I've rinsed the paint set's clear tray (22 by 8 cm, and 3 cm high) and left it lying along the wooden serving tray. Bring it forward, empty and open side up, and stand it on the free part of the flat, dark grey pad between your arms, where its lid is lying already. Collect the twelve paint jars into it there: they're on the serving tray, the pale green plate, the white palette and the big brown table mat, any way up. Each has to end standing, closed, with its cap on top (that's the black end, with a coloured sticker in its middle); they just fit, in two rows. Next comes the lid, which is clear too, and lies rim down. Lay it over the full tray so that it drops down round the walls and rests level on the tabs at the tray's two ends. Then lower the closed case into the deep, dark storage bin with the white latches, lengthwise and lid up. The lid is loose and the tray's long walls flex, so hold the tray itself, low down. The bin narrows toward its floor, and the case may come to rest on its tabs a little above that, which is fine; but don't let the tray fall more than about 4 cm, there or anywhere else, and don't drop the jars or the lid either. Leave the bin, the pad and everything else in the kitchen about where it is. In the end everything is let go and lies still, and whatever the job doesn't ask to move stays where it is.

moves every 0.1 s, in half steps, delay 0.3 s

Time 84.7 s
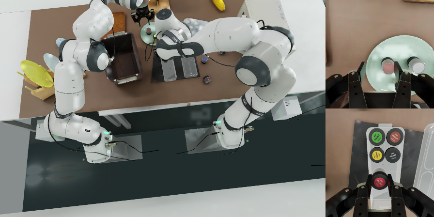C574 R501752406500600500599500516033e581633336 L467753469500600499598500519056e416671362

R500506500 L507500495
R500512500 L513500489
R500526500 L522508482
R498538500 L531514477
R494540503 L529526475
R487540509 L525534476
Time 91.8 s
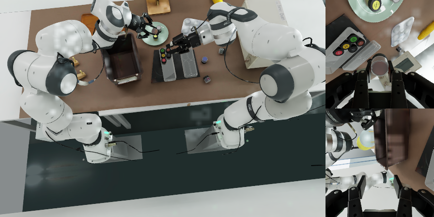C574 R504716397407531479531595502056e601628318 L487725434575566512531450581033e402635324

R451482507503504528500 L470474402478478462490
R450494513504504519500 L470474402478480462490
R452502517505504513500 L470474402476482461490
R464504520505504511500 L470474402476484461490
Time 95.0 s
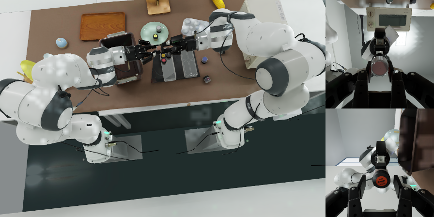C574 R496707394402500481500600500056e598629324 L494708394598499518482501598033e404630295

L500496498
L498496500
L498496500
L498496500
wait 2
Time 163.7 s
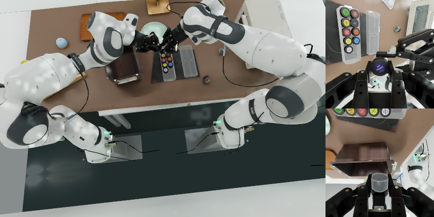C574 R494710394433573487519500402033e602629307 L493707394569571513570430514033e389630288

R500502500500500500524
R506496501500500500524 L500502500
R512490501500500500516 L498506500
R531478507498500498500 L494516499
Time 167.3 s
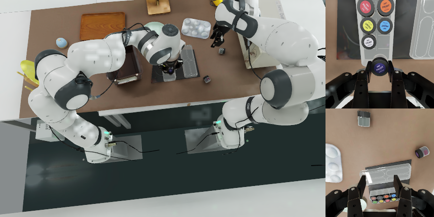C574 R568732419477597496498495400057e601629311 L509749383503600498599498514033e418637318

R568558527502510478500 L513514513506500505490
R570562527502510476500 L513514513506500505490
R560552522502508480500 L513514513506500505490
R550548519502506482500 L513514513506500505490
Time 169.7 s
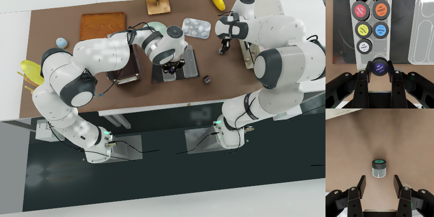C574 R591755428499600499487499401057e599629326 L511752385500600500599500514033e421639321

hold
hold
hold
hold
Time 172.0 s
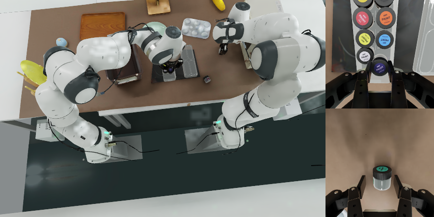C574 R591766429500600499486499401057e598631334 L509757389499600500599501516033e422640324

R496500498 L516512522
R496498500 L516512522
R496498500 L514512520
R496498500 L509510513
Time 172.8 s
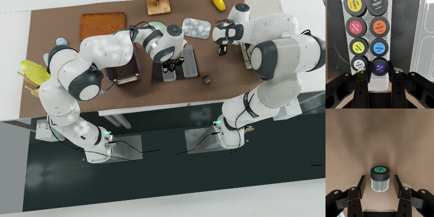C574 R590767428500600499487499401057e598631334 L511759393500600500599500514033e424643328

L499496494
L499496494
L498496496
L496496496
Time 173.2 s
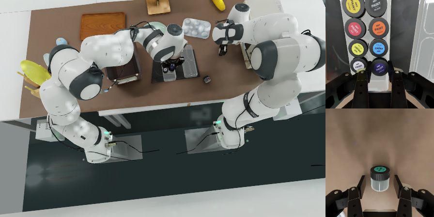C574 R590767428500600499487499401057e598631334 L511759394500600500599500514033e424643328

L496496498
L496496498
L496496498
L496496498
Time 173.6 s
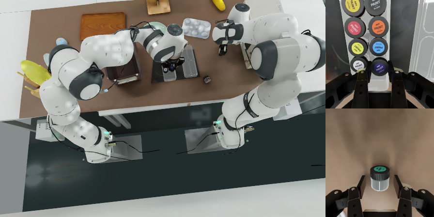C574 R590767428500600499486499401057e598631334 L511759393500600500599500514033e424643328

L496496498
L496498498
L496500498
L496502498
L496502498
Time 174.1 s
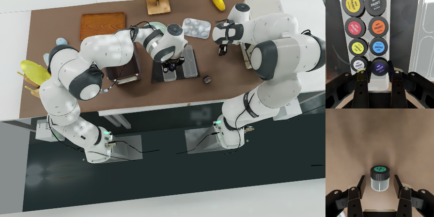C574 R590767428500600499487499401057e598631334 L511759393500600500599500514033e424643328

L496502498
R500498500502500498460 L496502498498498500514
R500498500502500498460 L498502498498498500512
R500498498500500500460 L498500498498500500512
R500498496500500500461 L500500498500500500507
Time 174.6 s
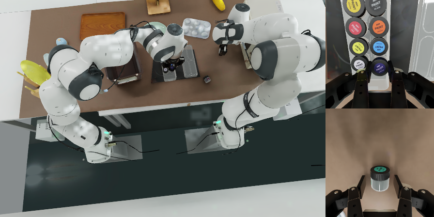C574 R590767428499600499487499401057e598631334 L511758393500600500599500514033e424643328

R502500496500500500467 L500490498
R502498496500500500467 L500480498500500498500
R502490496500500500467 L496452498501498490500
R502482496 L490428497502498482500
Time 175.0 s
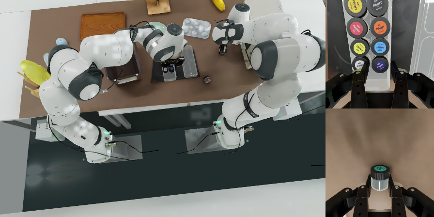C574 R590767429499600500487500401033e598631334 L511759393499600500599501514046e424643328

R500470496500496500490 L481410494503498474511
R499462494498494500490 L473402493504500466511
R497456492498490502490 L467402493506500464510
R493452491498484502490 L461406492508500463500
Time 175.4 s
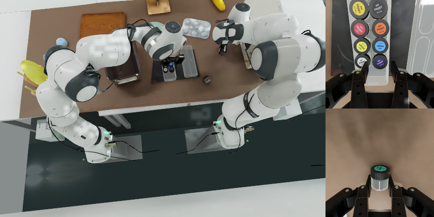C574 R590766429499600501487501401033e598630333 L510752394503600501599497516046e421640325

R489452493498478504490 L459410492508500463500
R487452493497476506490 L459412492510500463500
R488464495497482506490 L468436495509500471500
R484468496497478506490 L466436496509500471500
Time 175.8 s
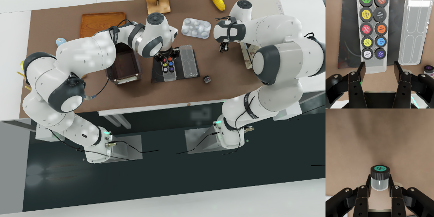C574 R590760428499600501492501400033e599630329 L506738394519598502597481516056e412634313

R480472496497474506490 L464432498507500469500
R475472493497468508490 L462422502508500463500
R478476496497476506490 L467436505507500471500
R476474496497474508490 L466430502509498469500
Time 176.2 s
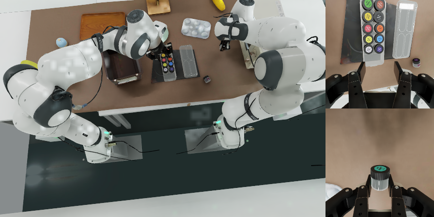C574 R588756427497600501502501400033e599629325 L501728392531595505593468516056e405631302

R475474493497470508490 L468424499509498467500
R471472493497466508490 L466416498510500463500
R463470490499460510490 L472420501510500459500
R455466487501454512490 L482424500511500457500
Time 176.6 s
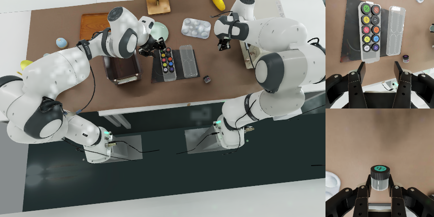C574 R585753426494600500516501401033e599629323 L494718393544589507588455516056e400630293

R451466485501448514490 L504454500508500463500
R450464483503446514490 L522480504507500471500
R450466483503446514490 L533502507506500481500
R448466482505446513490 L537512510505500488500
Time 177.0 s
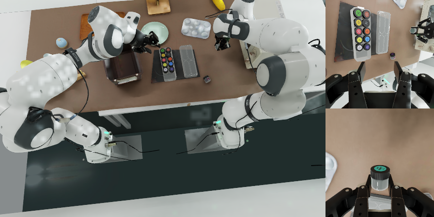C574 R579749423489599499538503408033e600629320 L489706393561578511577438515056e393630285

R448468482505446513490 L531508513503500492500
R448470482507446515490 L524504517503500494500
R448472482507448515490 L520500518503500494500
R450472481507448515490 L520496520503500494500
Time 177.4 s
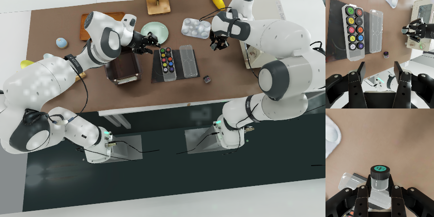C574 R573746421484599498559508420033e601628317 L490706392567573512571432515056e390630283

R448474479509448515490 L520496518503500494500
R448472479509446515490 L520496518503500494500
R448474479510448515490 L518496518503502494500
R448474477510448515490 L514496516
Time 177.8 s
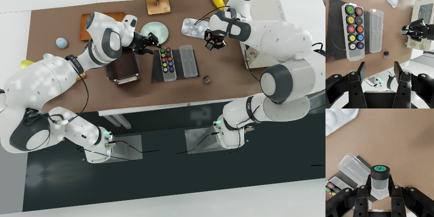C574 R564742418477597496580517442033e602628315 L491707392567573512571431515056e391630284

R448476477510448515490 L511496511
R448476475512448515490 L505496507
R448476475512448515490 L502496502
R448476475514448516490 L500496498
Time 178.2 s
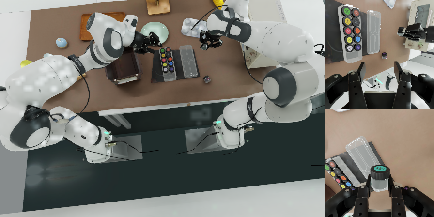C574 R556739415471596495591526468033e603628313 L493707394569571513570430514056e391630286

R448478475514450516490 L498496496
R448478475514450516490 L496498496
R450478475516450516490 L496498496
R450480477518450516490 L496498496
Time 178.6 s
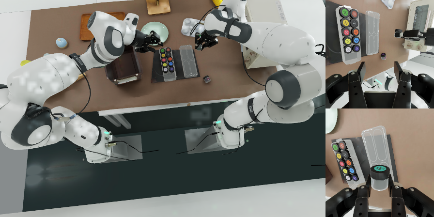C574 R548736413466594494594534496033e605629312 L494707395569571513570429514056e392630287

R450480477518450516490 L496498496
R448480479520452518490 L496498496
R448480481522452518490 L496498496
R448480481522454518490 L496498496
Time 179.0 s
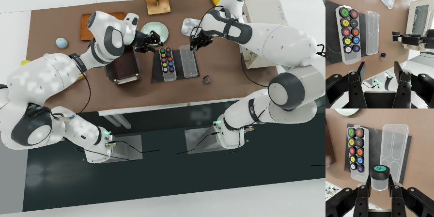C574 R540733409460591492588541523033e606629311 L494707395569571513569429514056e392630287

R450480481524454517490 L496498496
R450480483524454517490 L496498496
R448480482526454517490 L496500496
R448480482526454519490 L496500496
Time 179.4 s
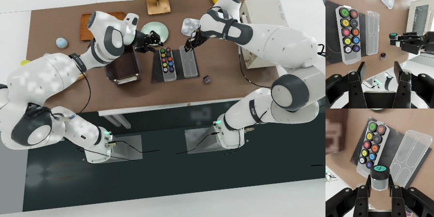C574 R532730406455589490575544549033e608629311 L494707395569571513569429514056e392630287

R448480482526456519490 L496502496
R450478483526456519490 L496504496
R450478483526456519490 L496504496
R450478483528456519490 L498504496
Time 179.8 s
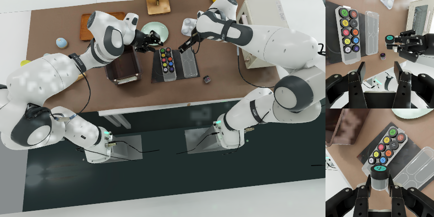C574 R524727403449586489556542571033e609629311 L494706395570571513569429513056e392630287

R447476484530458519490
R447476484530458519490
R447474484530458517490
R449474485530458517490
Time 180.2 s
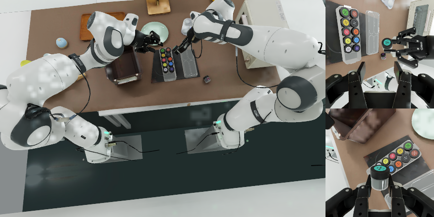C574 R516724400444582488533535587033e611629312 L493706394570571513569429513056e391630287

R449470487532460519490
R447468488532460519490
R449464491530464519490e495500506
R450462493527468515490
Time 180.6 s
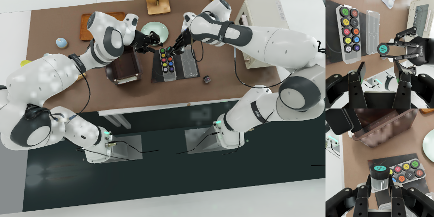C574 R509721397440579488509523597033e612629313 L493706394570571513569429514056e391630287

R460466498521476512490
R462468500515484508490
R466472500510490505490
R468474503508492505490
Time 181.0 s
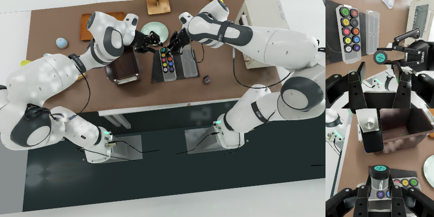C574 R502717395435575487489508599033e613629313 L493706394570571513569429514056e391630287

R470476503506494505490
R474480503506496503490
R476482503
R476482503
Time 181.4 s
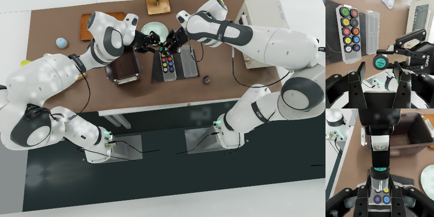C574 R499714394434574487483502598033e613629314 L493706394570571513569429514056e391630287

R476484503
R479488506
R483492506
R485494507
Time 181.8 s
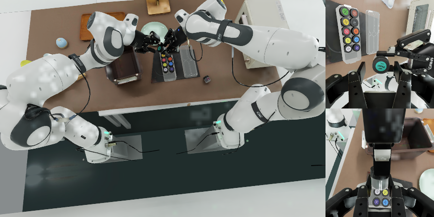C574 R497712393433573487481500598033e613629314 L493706394570571512569429513056e391630287

R487496507
R487496507
R487498507
R491502507
R493504507
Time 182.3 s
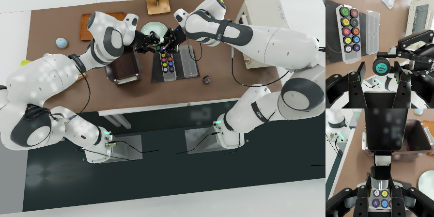C574 R496710393433573487480500598033e613629313 L493706394570571513569429514056e391630287

R495508508
R497508508
R499506508
R499504506
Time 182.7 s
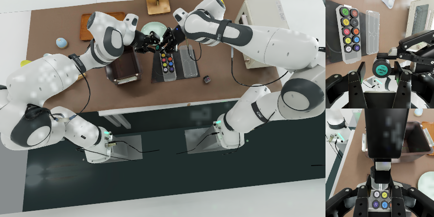C574 R495709393433573487481500598033e612629313 L493706394569571513569429514056e391630287

hold
hold
hold
R502498498
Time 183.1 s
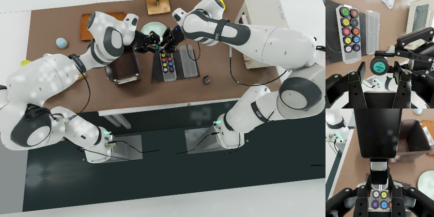C574 R494710394434574487482500598033e611629314 L493706394569571513569429514056e391630287

R502498496
R502498496
R502498496
R502498496
R502498496
R502498496
R502498496
R502498496
R502498496
R502498496 L500498502500500500460
R502498496 L500498502500500500460
R502498496 L500498502500500500460
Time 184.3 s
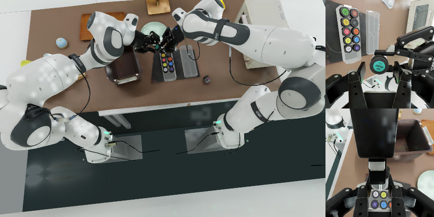C574 R494711394434574488482500598033e611629314 L493706394570571513569429514056e391630287

R502498496 L500500502500500500460
R500498496 L502498500500500500466
R500498496 L502498500500500500466
R500498496500498502524 L502498500500500500466
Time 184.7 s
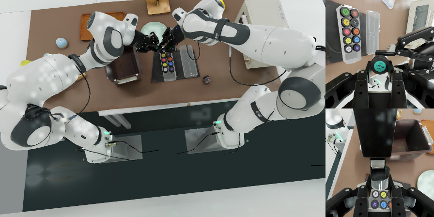C574 R494710395433574488482500598033e611629314 L493707394570571513569429514034e391630287

R500498496500498502524
R506492497500498502524 L500502500
R514486499500498500516 L498506500
R532474503500500498500 L492516499
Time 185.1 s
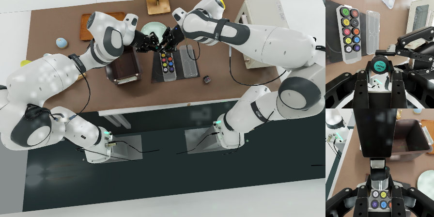C574 R494710394433574487482500598037e611629314 L493707394570571513569429514034e391630287

R547466509498504496500 L488526499
R571466509493512487500 L483546494499500508490
R590468507490520481500 L479564494499500514490
R599486498485528474500 L483582490497500526490
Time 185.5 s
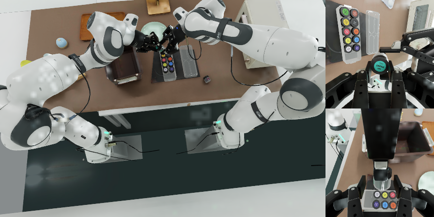C574 R495708393433573486481501598057e612629313 L493707394570571513569429514034e391630287

R604506491483532470500 L491594489498502538490
R579518490487526474500 L495578493498500534490
R578534486487528474500 L513576493498498538490
R580546484487532472500 L523576492498500542490
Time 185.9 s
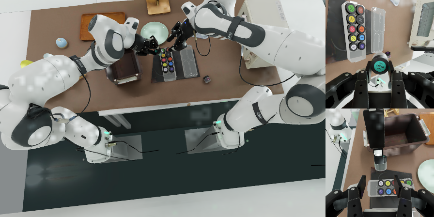C574 R507703394437577487489509599057e617631307 L492713392566575510573433515034e392630287

R570544487489528475500 L522562498498498536490
R576546484491530473500 L538560498496500538490
R580550482489534471500 L546564499496500542490
R570542485493530475500 L540556502496500536490
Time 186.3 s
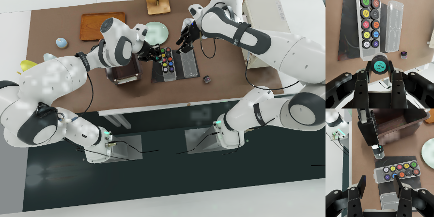C574 R516705392443581487502517599057e619632301 L492722388553584508583446515034e396630289

R574546484493532475500 L548560501494500538490
R578550482493534473500 L546566501492502541490
R570544485495530475500 L536558504494500536490
R572548483495532475500 L538564506494502536490
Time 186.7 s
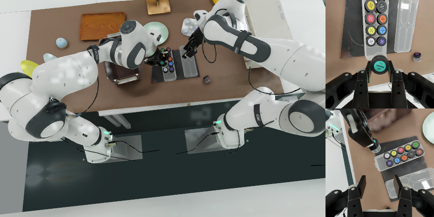C574 R525712389452587489518522596057e619633296 L498730385537593507591463516034e402630294

R576552484495536473500 L533574507494502538490
R566544487497532476500 L525564509495500532490
R570548485498534476500 L525564511495500528490
R574552484499536474500 L521564512496500524490
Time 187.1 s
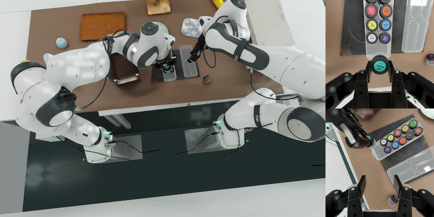C574 R534718386459591490533525591057e619635290 L504737382520598503597480516034e408631304

R566544487500530478500 L513552511498502520490
R570548483500534476500 L511544511501502514490
R572552483501536474500 L507534511503502510490
R564544487502532476500 L501526512503500508490
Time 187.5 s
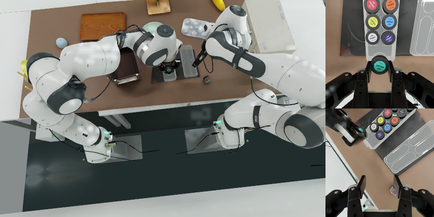C574 R542726383468594492550524583057e617636285 L507746381506600499598494516034e414634314

R566550487502534476500 L499518510505500509490
R568554487505536474500 L499512512505500507490
R557546492506530479500 L501510512505500507490
R555550496508530479500 L501510510505500507490
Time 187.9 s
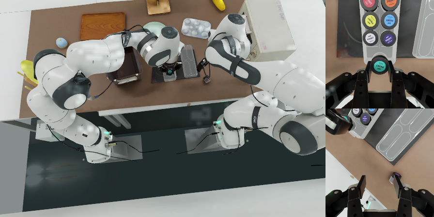C574 R551734380478597493567520572057e614638279 L508751381503600497599498516034e417636319

R548550499510530479500 L499512510505500507490
R546548501510528479500 L501512508503502506490
R536534506510520483500 L501510506
R529528509509516487500 L499506506
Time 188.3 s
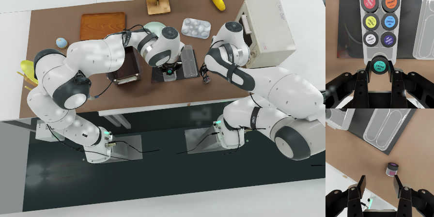C574 R558742376487599493579515560057e611639276 L508751382502600499599499516034e417637319

R525524511511514489500 L500502504
R521524512511514489500
R519522512511512489500 L498496500
R517520512509510489500 L498496498
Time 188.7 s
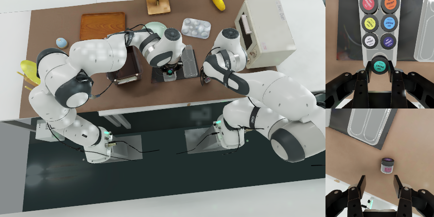C574 R563749375493600495586509551057e609640275 L508752383499600500599501516034e418637320

R515514514509506491500 L498496498
R513514513509504493500 L498498498
R510514515507504493500 L498498498
R509516515507504493500e483494508 L498498500
